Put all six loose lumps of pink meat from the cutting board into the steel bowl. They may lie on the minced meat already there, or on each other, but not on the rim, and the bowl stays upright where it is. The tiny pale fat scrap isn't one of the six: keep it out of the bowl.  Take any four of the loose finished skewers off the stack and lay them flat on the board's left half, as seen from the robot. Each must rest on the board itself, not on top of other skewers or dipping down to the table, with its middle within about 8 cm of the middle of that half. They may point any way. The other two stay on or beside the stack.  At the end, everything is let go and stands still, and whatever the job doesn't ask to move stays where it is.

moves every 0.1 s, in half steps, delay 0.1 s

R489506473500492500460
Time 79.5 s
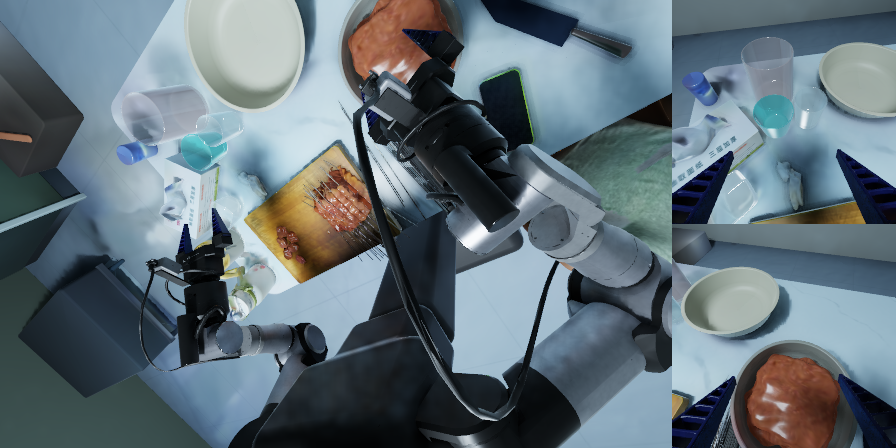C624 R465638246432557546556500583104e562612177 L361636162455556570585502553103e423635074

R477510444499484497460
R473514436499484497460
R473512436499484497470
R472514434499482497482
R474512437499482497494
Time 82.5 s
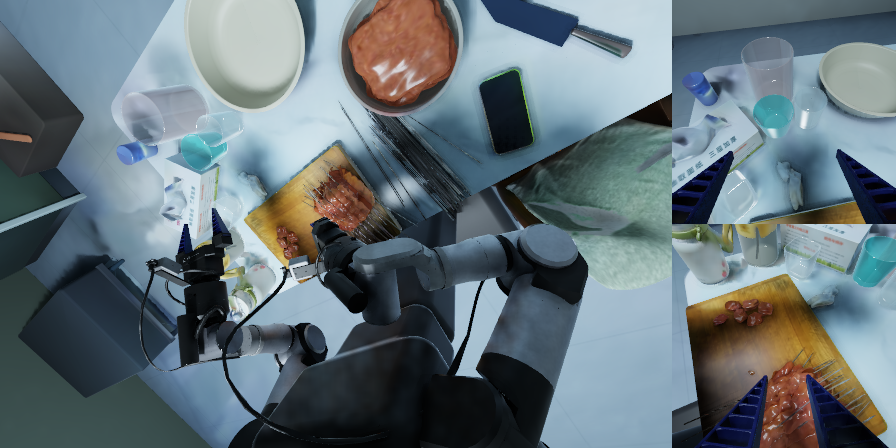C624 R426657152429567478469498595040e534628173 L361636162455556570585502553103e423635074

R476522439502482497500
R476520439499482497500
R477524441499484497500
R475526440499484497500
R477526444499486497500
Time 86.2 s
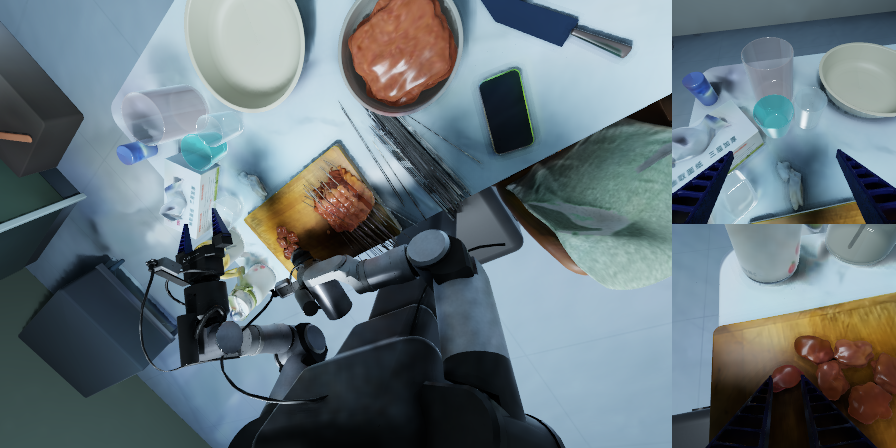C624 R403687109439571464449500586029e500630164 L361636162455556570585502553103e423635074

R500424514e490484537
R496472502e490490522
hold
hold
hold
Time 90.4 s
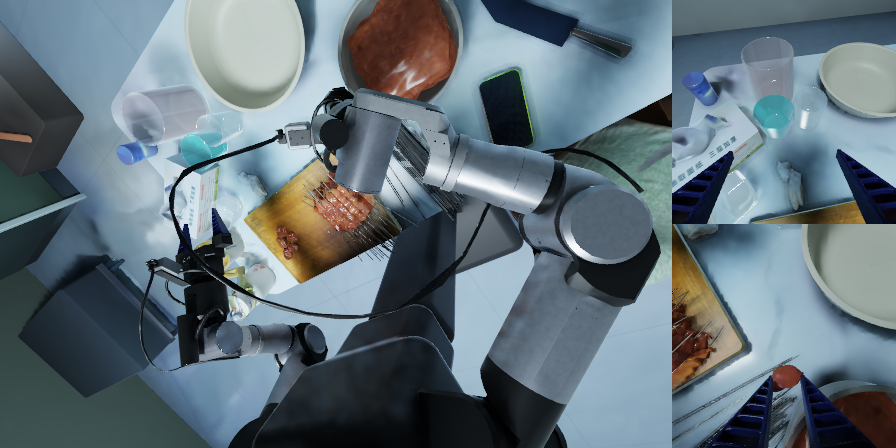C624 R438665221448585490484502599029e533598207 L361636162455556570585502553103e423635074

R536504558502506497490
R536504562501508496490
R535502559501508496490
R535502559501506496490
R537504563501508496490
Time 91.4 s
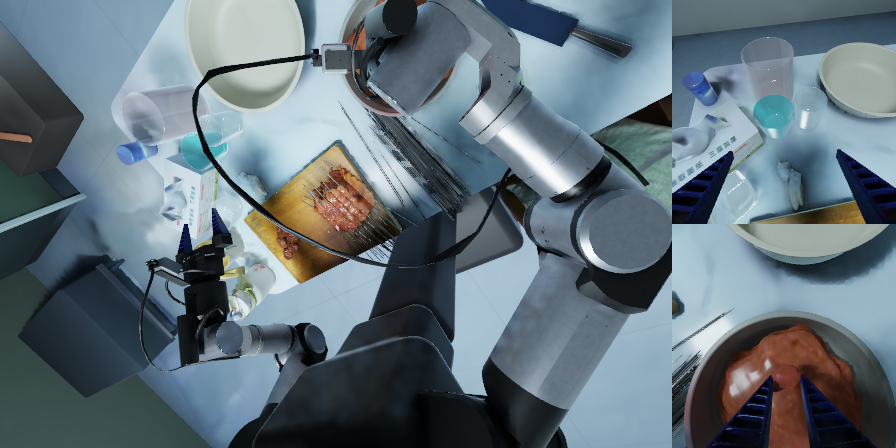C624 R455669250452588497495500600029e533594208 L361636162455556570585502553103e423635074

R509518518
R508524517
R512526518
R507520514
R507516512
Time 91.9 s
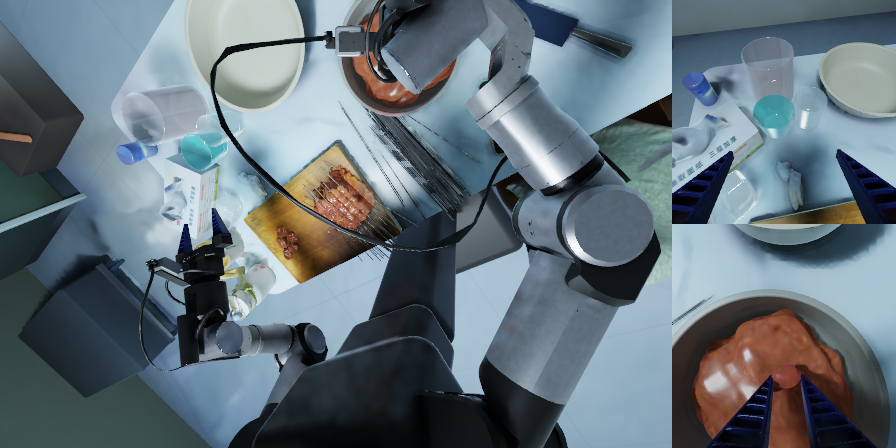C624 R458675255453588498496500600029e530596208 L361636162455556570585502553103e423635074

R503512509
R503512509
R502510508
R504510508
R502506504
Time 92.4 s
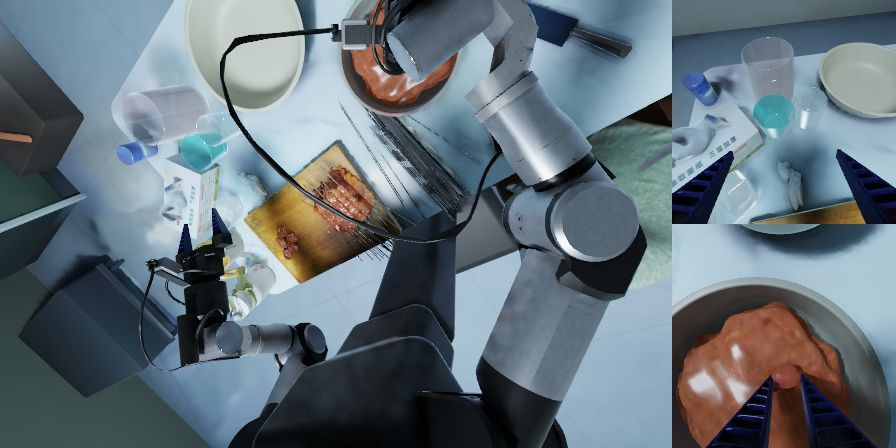C624 R460678257453588498496500600029e528597208 L361636162455556570585502553103e423635074

R501500503500500500514
R500496500500500500513
R498496499500500500511
hold
hold
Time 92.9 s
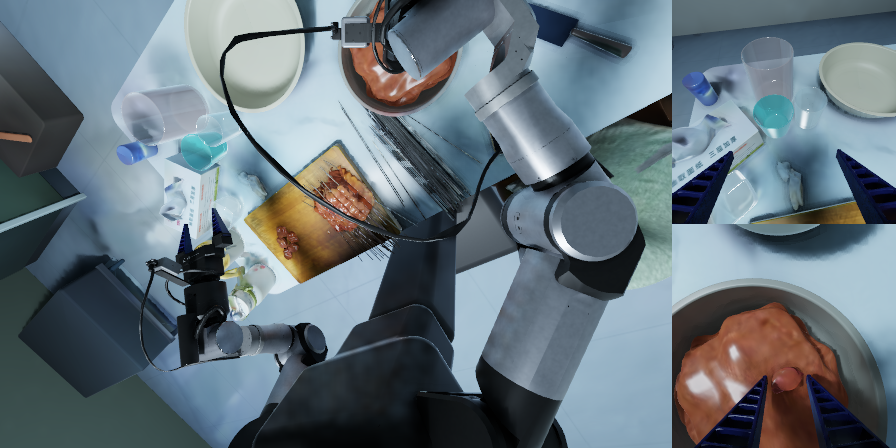C624 R459677258452588498496500600041e528596208 L361636162455556570585502553103e423635074

hold
R492470473499496502500
R479440448498492503500
R470444437499488504500
R471464435501488503500
R477476441499490502500
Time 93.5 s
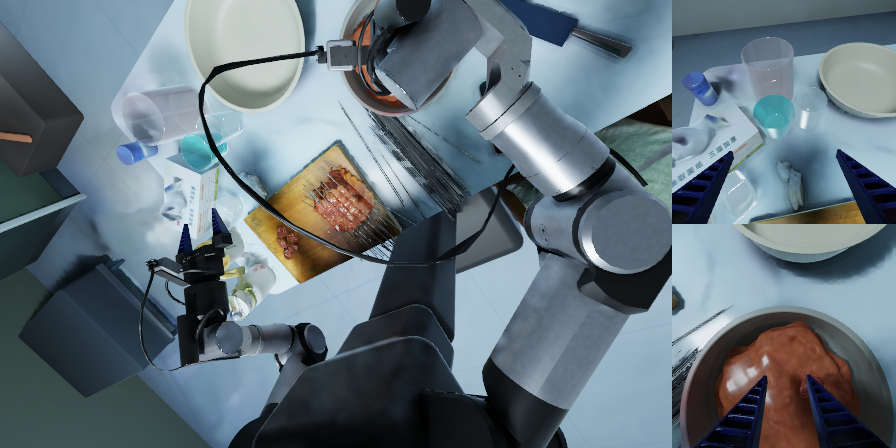C624 R455668248451587495492501600041e534594208 L361636162455556570585502553103e423635074

R477484441499490502500
R474492437501490503500
R474498437501492503500
R474498437498492503500
R472498434498490503500
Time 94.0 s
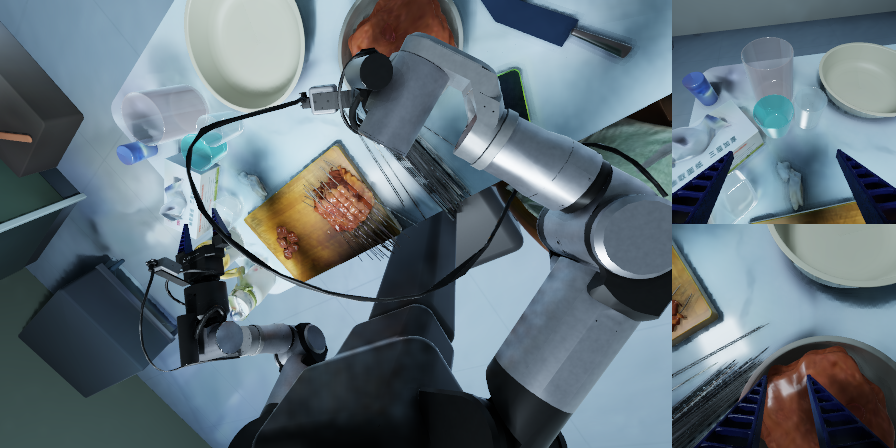C624 R449665233450586491484501599041e537594207 L361636162455556570585502553103e423635074

R472500438499492502500
R473500436499492502500
R472500434499490504500
R473500436499490504500
R473500436499492502500
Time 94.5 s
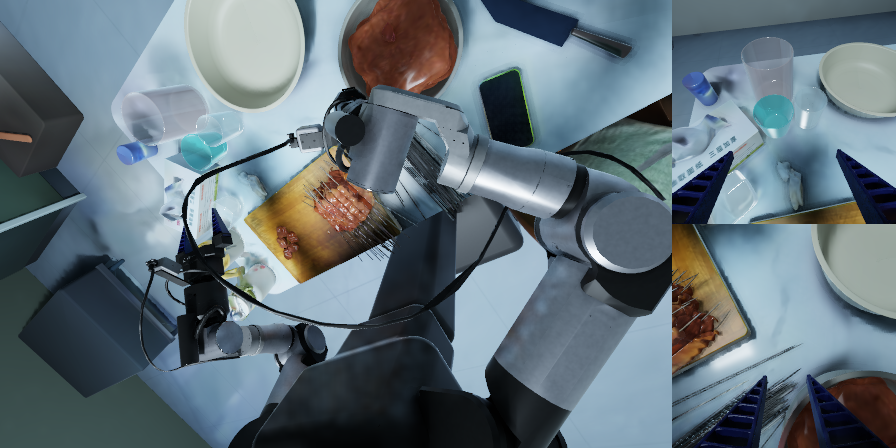C624 R442664217448585487477501597041e536597206 L361636162455556570585502553103e423635074

R469498434499492502500
R471498435498490503500e485524490
R473500436498490503500e483526489
R474500435498492503500
R474498437501492503500
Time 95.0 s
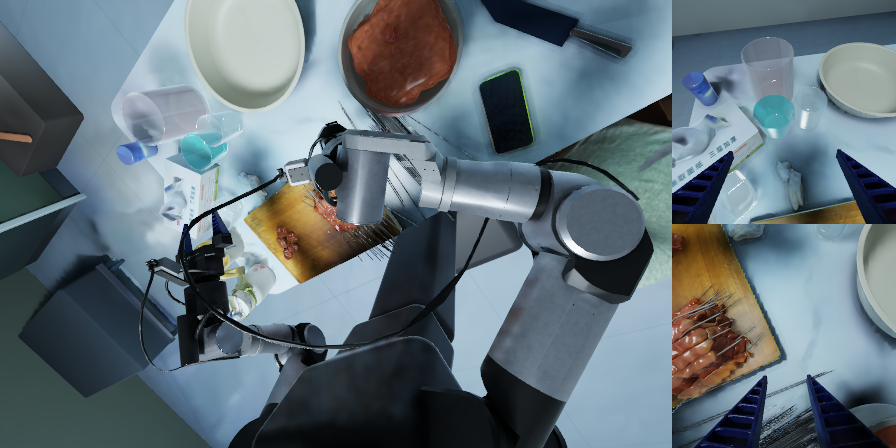C624 R434664201448583482471502596041e532602205 L361636162455556570585502553103e423635074

R473498436501492503500
R470498432498490503500
R474498437498490503500
R473498439499492502500
R472498434499492502500
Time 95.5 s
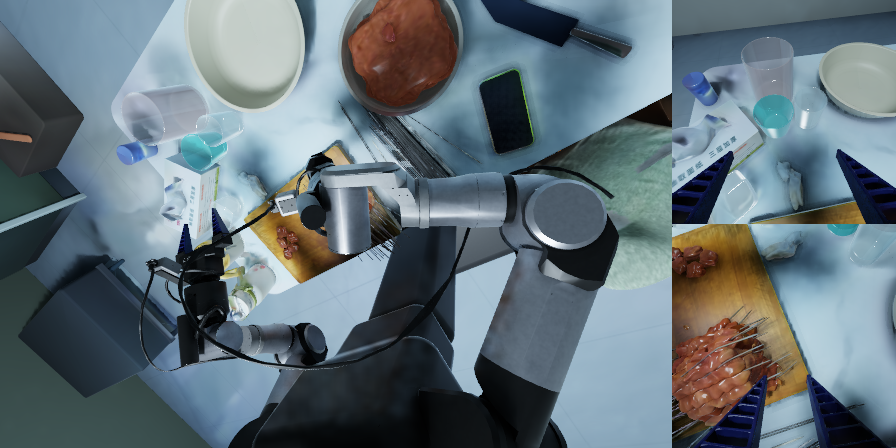C624 R428664185447582478464502593041e526606202 L361636162455556570585502553103e423635074

R473498436501492503500
R474500437501492503500
R472500434498490503500
R474500437498490503500
R475506440499492502500
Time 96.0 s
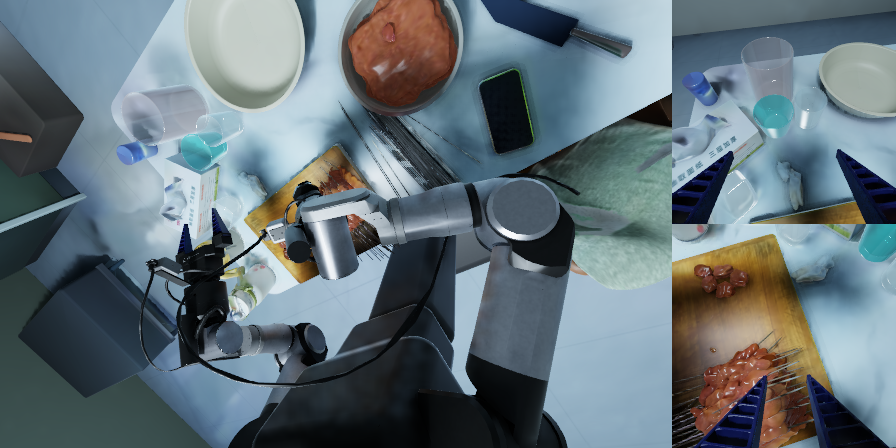C624 R420664169447580474457501590041e518611199 L361636162455556570585502553103e423635074

R473510436499492502500
R475512440499492502500
R477516441499492502500
R473522439499492502500
R474522442499494502500
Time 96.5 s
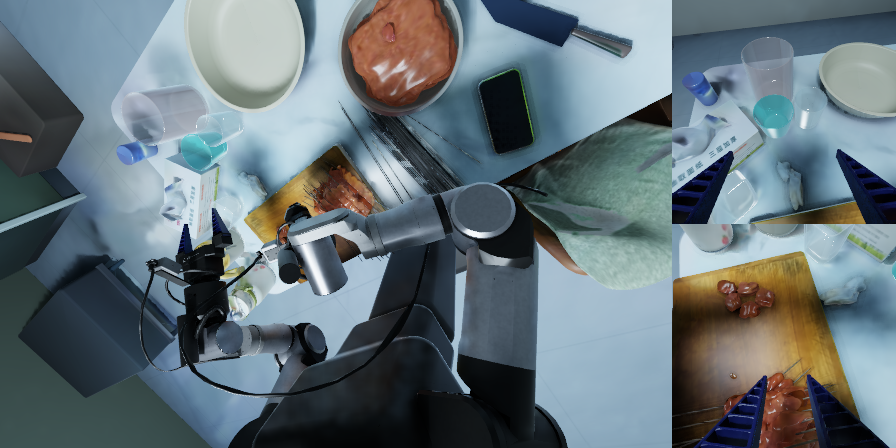C624 R414667153447579469451501587041e509615194 L361636162455556570585502553103e423635074

R477524444499494502500e472524462
R477528444499494502500
R479530448499496502500
R488520468
R492518476500496500500
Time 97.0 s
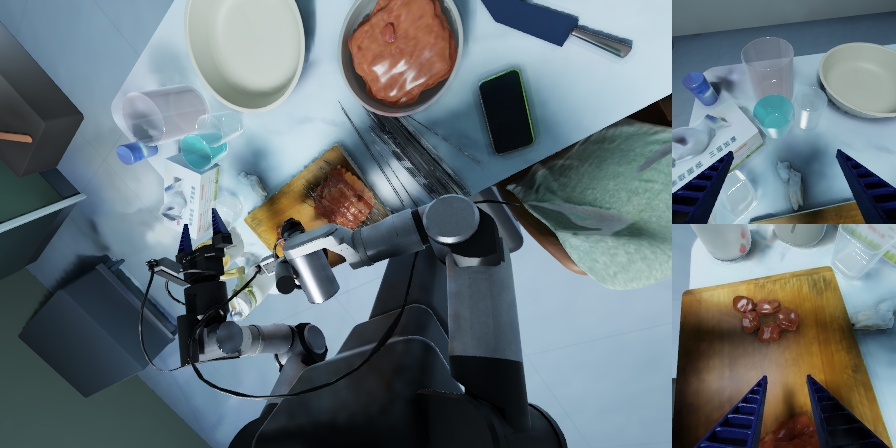C624 R408672140447578467447500585041e502620186 L361636162455556570585502553103e423635074

R489520476
R490518475
R492514480500498500500e487496498
R494512484e488492504
R493510488500498500500
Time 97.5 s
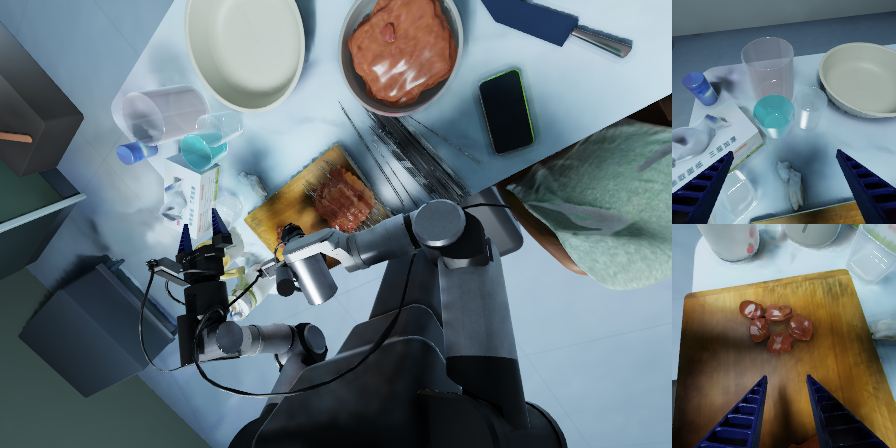C624 R405676135447578465445500584041e499621183 L361636162455556570585502553103e423635074

R495510489
R495508489
R495506489499498502500
R496508488
R498506492e490490508
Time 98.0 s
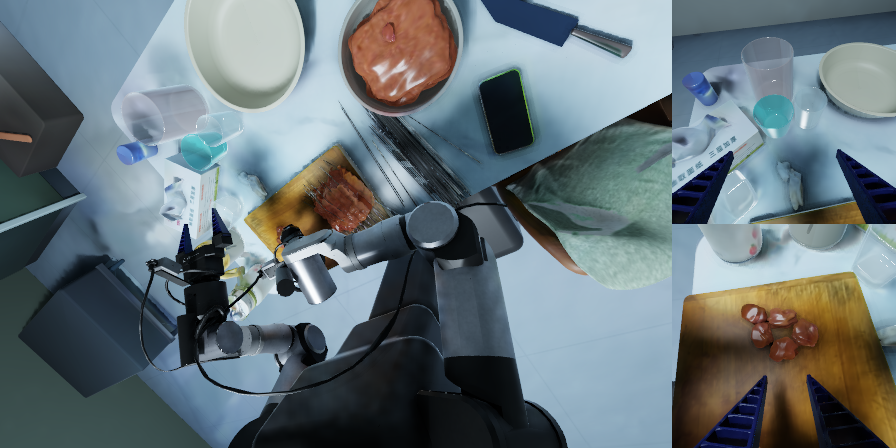C624 R404678132447577465445500583041e498621182 L361636162455556570585502553103e423635074

R499502494e491490511
hold
hold
hold
R490518493500500500508
R478534486500500500508
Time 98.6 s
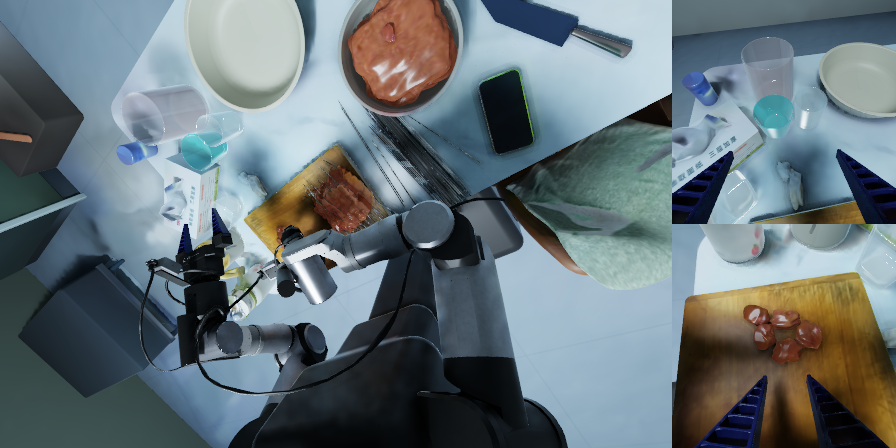C624 R404679131447577464444501583043e496620183 L361636162455556570585502553103e423635074

R478538483
R478534486
R483528489e477492492
R487522491e478490497
R493512496503498499460
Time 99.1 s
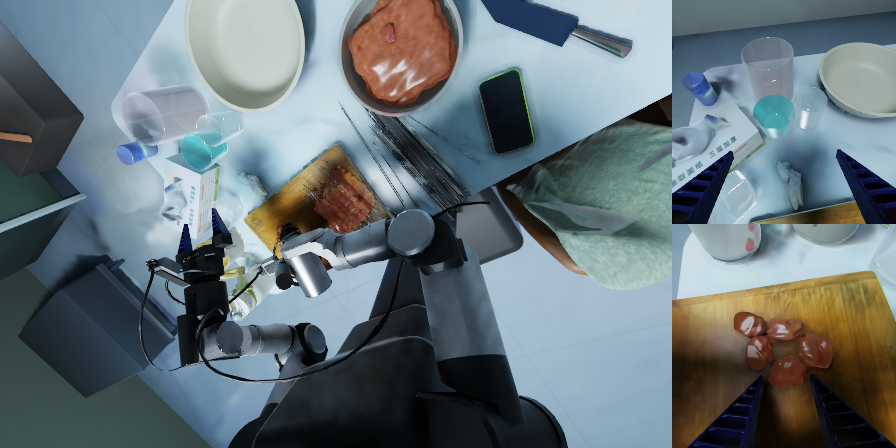C624 R398687127447577464445501583049e492620178 L361636162455556570585502553103e423635074

R498504496500500500460
R503502499500500500466
R503502499500500500468
R503502499501500498468
R503502499501500498468
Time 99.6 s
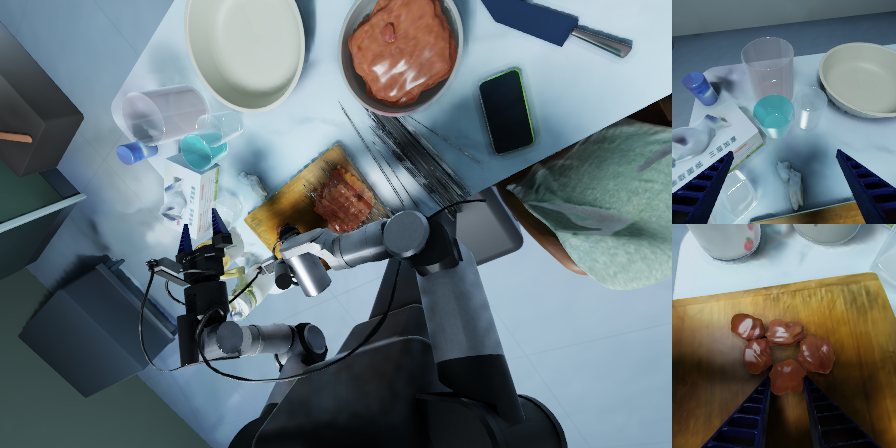C624 R397688127447577464444500583034e490620179 L361636162455556570585502553103e423635074

R508456510
R513408520
R498424513
R494472501
hold
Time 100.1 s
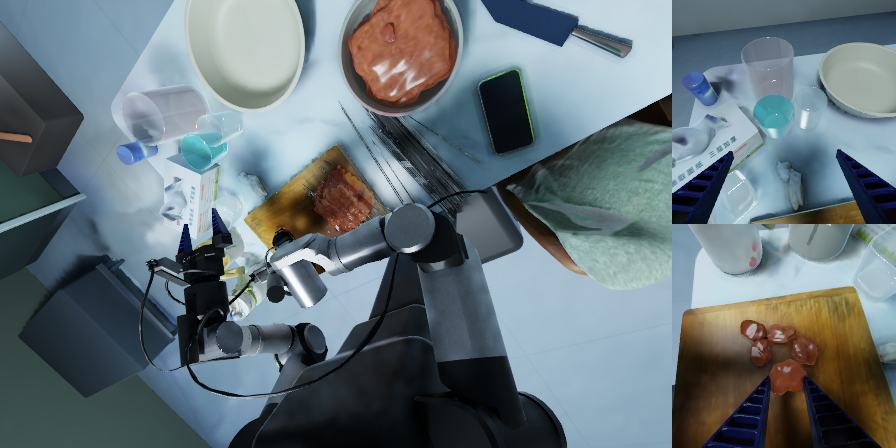C624 R399677129448578465444500583034e491617184 L361636162455556570585502553103e423635074

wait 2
R507490529500504500490
R513482557501506498490
R514480567501508498490
R511476563500508500490
R515478565501508498490
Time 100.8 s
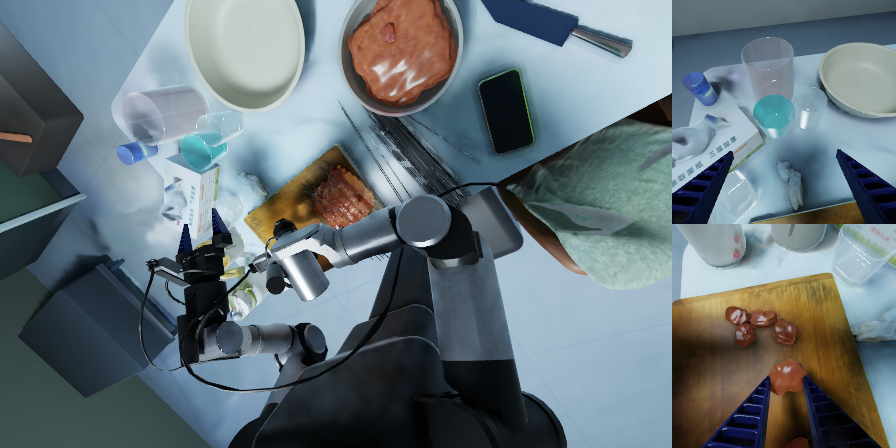C624 R402674140447579467448501586034e495615189 L361636162455556570585502553103e423635074

R513478564501506498490
R516480563501506498490
R519480565501508498490
R519482563501508498490
R520484564501506498490
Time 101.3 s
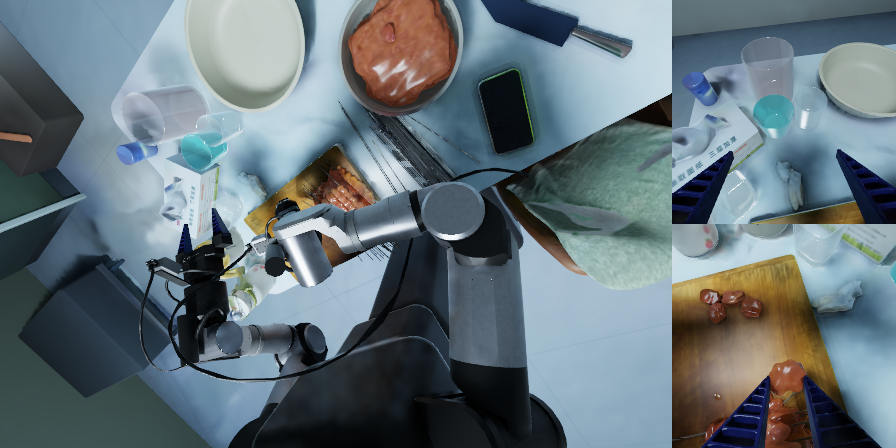C624 R407669157447580472454502589034e503610197 L361636162455556570585502553103e423635074

R525486564501506498490
R523486563501508498490
R525488560501508498490
R528490562501508498490
R530492560501508498490
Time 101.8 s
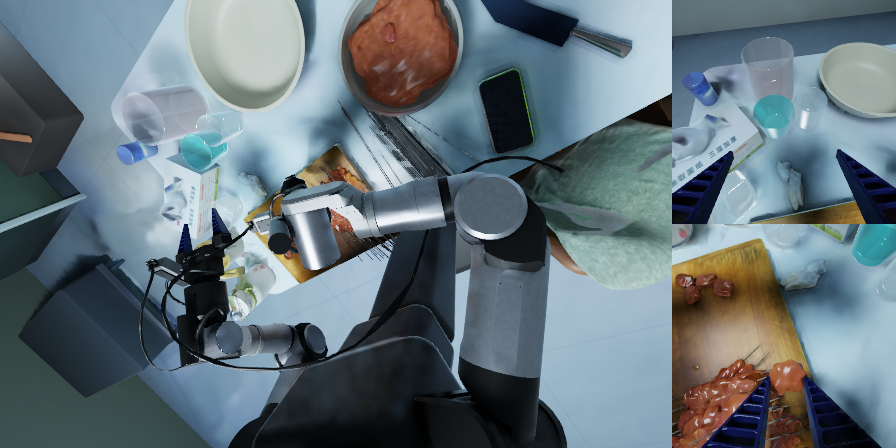C624 R414666174447581476461502592034e511605203 L361636162455556570585502553103e423635074

R531492559501508498490
R533492558501508498490
R533494558501508498490
R533496558501508498490
R535498559501508498490
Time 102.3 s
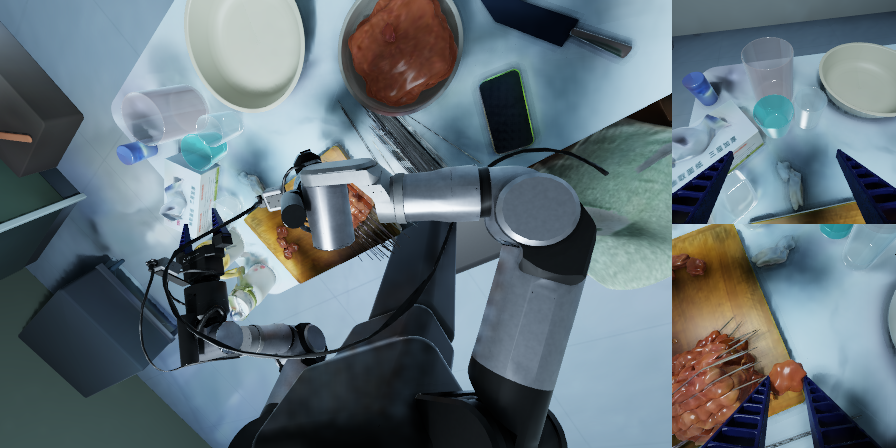C624 R423665189448583480467502594034e521601206 L361636162455556570585502553103e423635074

R536498558501508498490
R539500557501508498490
R541500558501510498490e537494498
R539500557501510498490e535496497
R540502555501508498490
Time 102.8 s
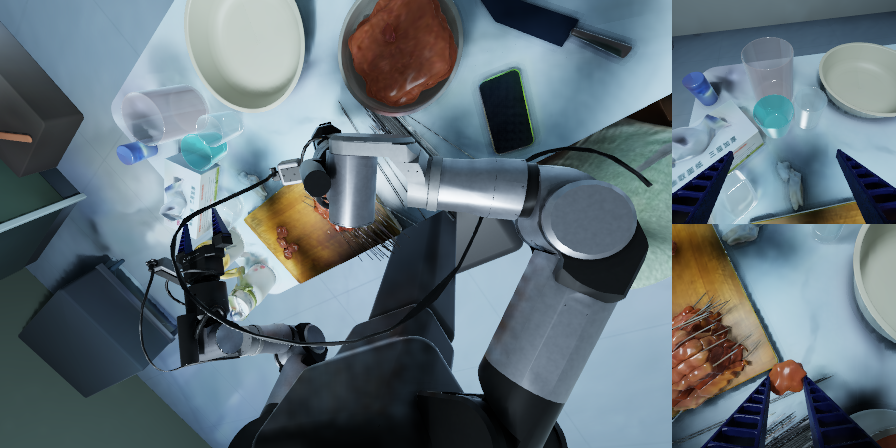C624 R432664203448584485474501596034e530597208 L361636162455556570585502553103e423635074

R542502559501508498490
R541502558501508498490
R541500558501508498490
R541502558499510497490
R541502558502510497490
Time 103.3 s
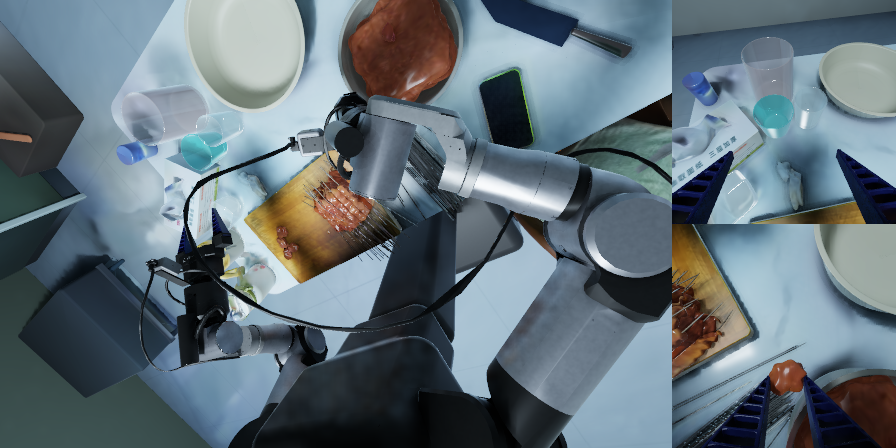C624 R444665218449585489481502598034e538593208 L361636162455556570585502553103e423635074

R541502558502508497490
R541500558501508498490
R541500558501510498490
R541502558501510498490
R542504559501510498490
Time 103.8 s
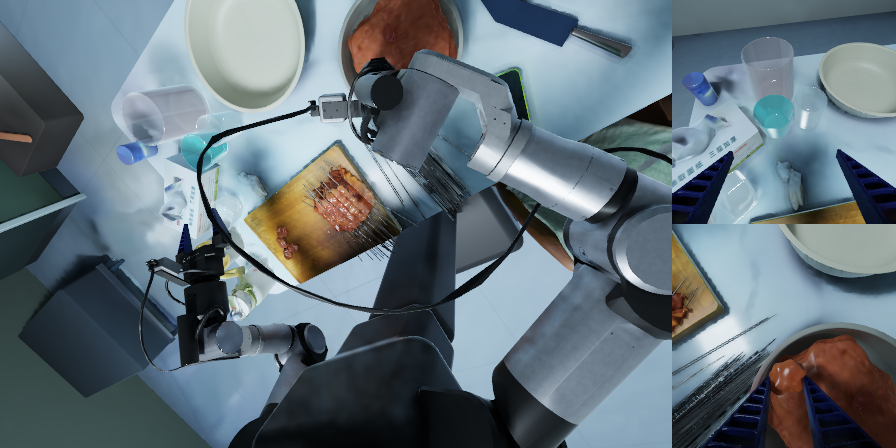C624 R454665233451587493488501599034e542590208 L361636162455556570585502553103e423635074

R541504558502508497490
R539514557501508498490
R538524554499508497490e496516495
R536528550499508497490
R522516529
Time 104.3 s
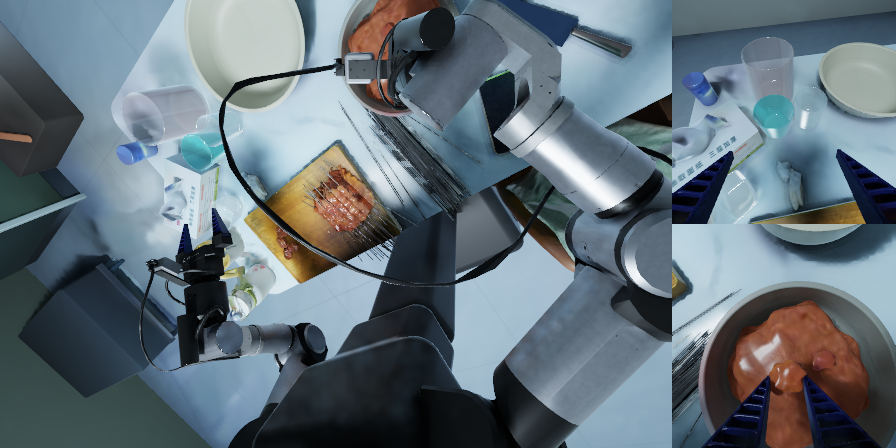C624 R465669247452588497495500600034e543590207 L361636162455556570585502553103e423635074

R516518520
R511526517
R512528518
R509522516
R506516513
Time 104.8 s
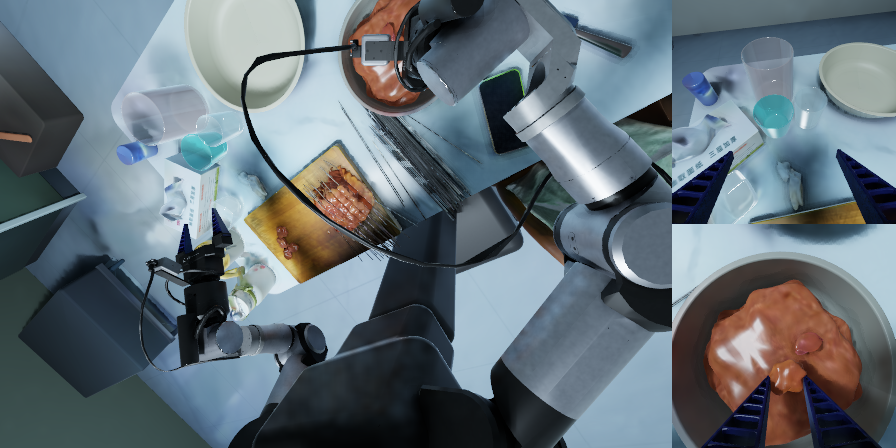C624 R469674252453588498496501600034e541593207 L361636162455556570585502553103e423635074

R503512509
R503510507
R503510507
R502510508
R500508507
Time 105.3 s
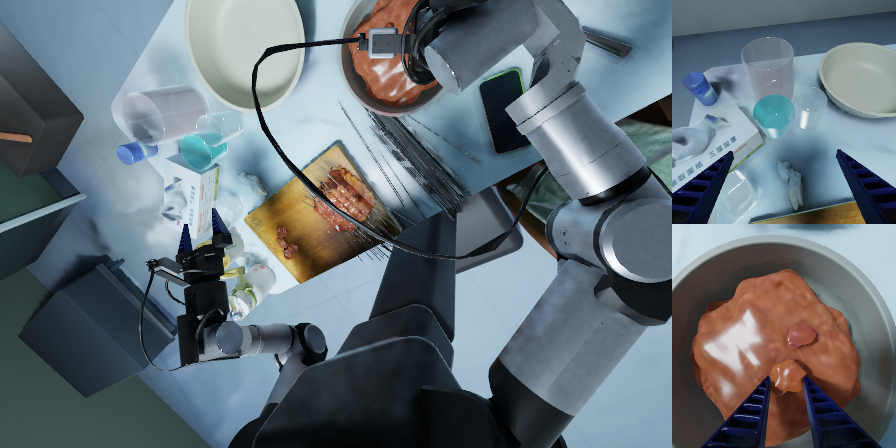C624 R471677254453588498496501600034e540594207 L361636162455556570585502553103e423635074

R501500503502500501515
R500496500500500500515
R500498500500500500513
hold
hold
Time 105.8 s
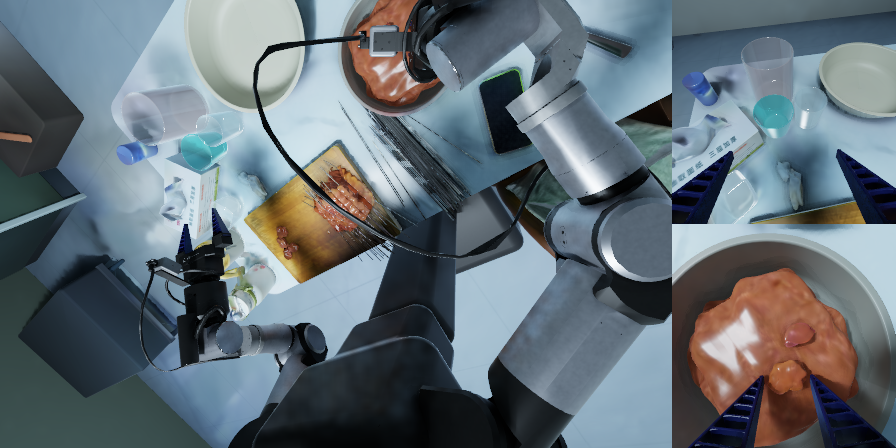C624 R471677255453588498496500600048e539595207 L361636162455556570585502553103e423635074

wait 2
R486470474499496502500
R474440449499492502500
R468442440501488503500
R469462439501488503500
R474474445501492503500
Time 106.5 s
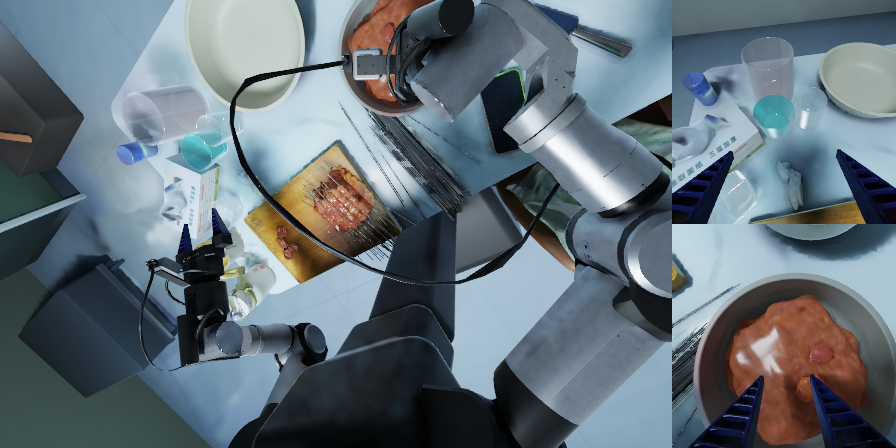C624 R466668245451587495491501600048e544591207 L361636162455556570585502553103e423635074

R472482445501492503500
R469490439499492502500
R470494440499492502500
R470498440499492504500
R470500437499492504500
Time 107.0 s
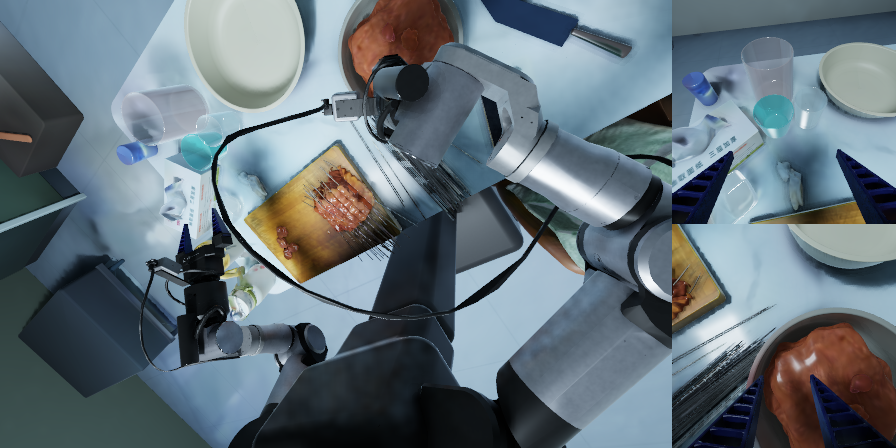C624 R458664231450586492485501599048e546590206 L361636162455556570585502553103e423635074

R472500438499492502500
R469498439499492502500
R467498435499490502500
R470498440499490502500e489524495
R470498440499492502500e487526494
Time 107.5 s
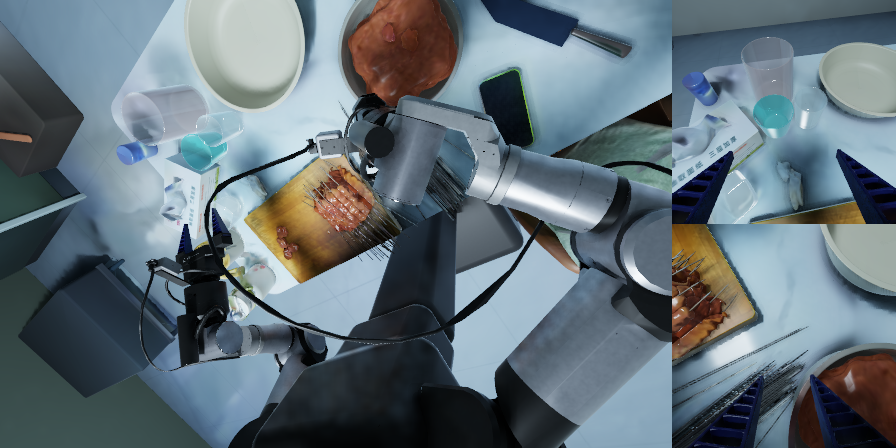C624 R450664215449585488479501598048e545593205 L361636162455556570585502553103e423635074

R468498436499494504500
R472498438499492504500
R472498438499492502500
R468498436499492502500
R469496439499492502500
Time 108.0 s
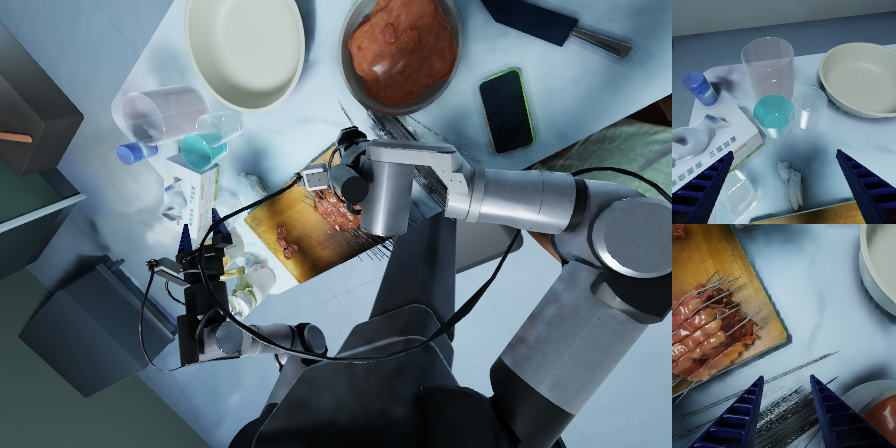C624 R444664202448584485474501597048e542598204 L361636162455556570585502553103e423635074

R472498441499492502500
R467498437501490503500
R470498440501492503500
R470498440499492502500
R470498437499492502500
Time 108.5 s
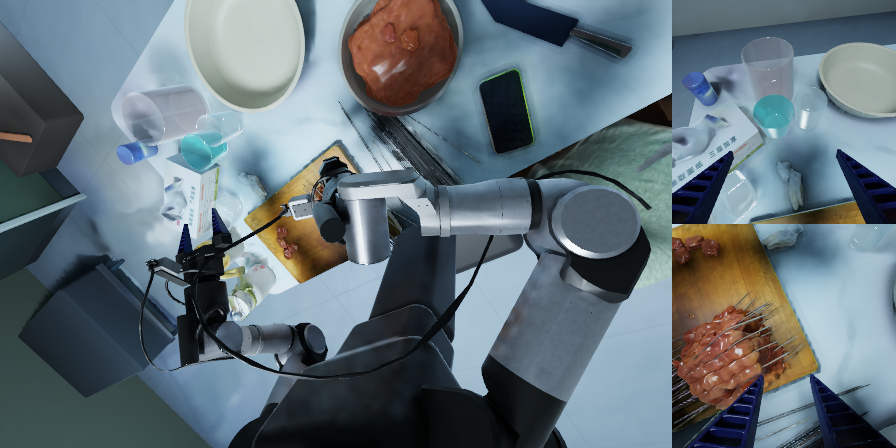C624 R435664184447582480467501594048e533604203 L361636162455556570585502553103e423635074

R470498440499492502500
R470498440499492502500
R469498439501492503500
R472498441501492503500
R472500441499492502500
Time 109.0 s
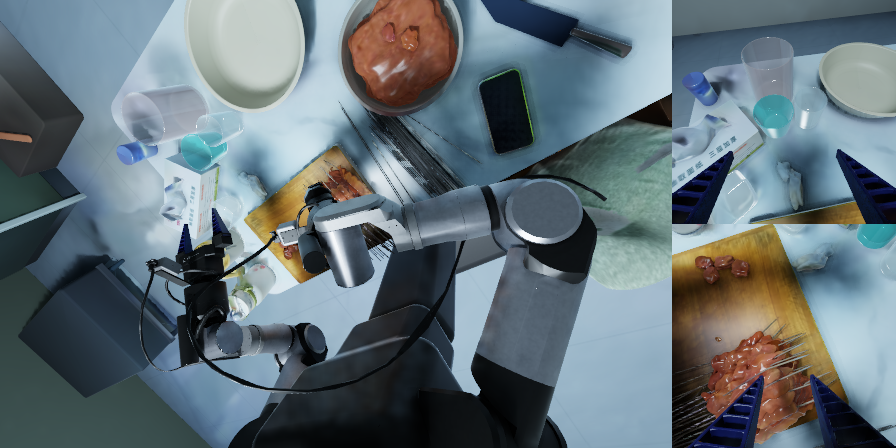C624 R427663169447581476461501592048e523610200 L361636162455556570585502553103e423635074

R470500437499492502500
R471502442499492502500e462526475
R473506444501492503500e464526471
R472512441499494502500
R474514442499494502500
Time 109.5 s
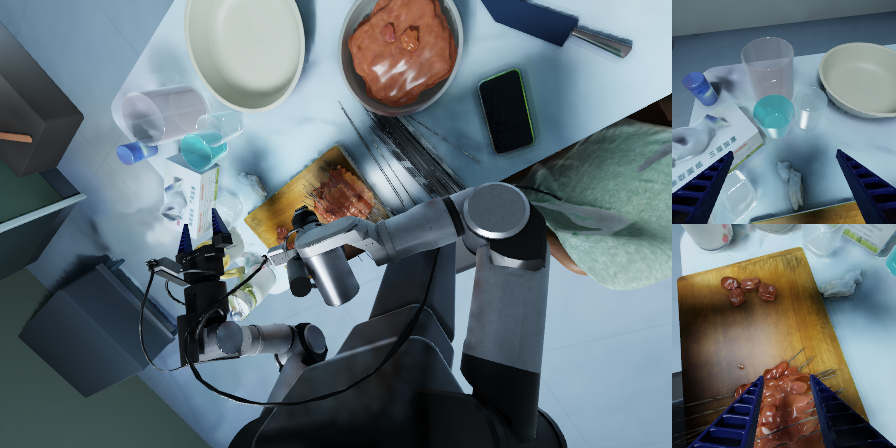C624 R419664155446580473455500589048e514615195 L361636162455556570585502553103e423635074

R473518446499494502500
R472522441499492502500
R473522446500494500500
R473524446502494501500
R472528448501494503500
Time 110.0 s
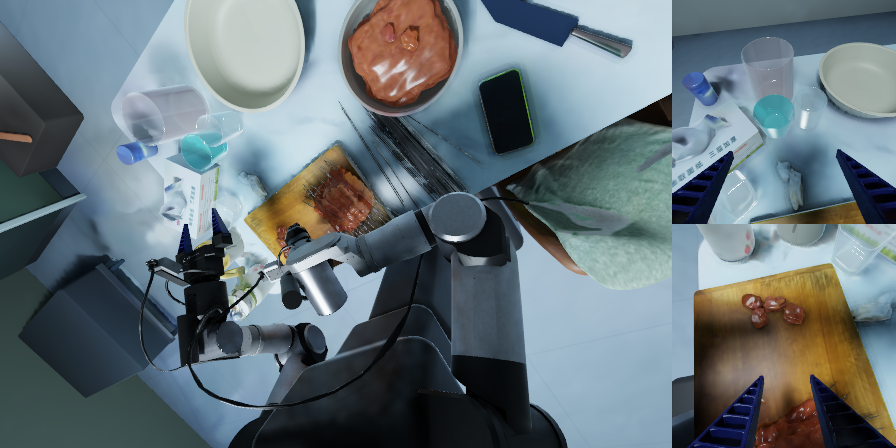C624 R412669138447579468450501586048e504620187 L361636162455556570585502553103e423635074

R477530451499494502500
R487520472
R490518479
R488518478500498500500
R491518477e482494498
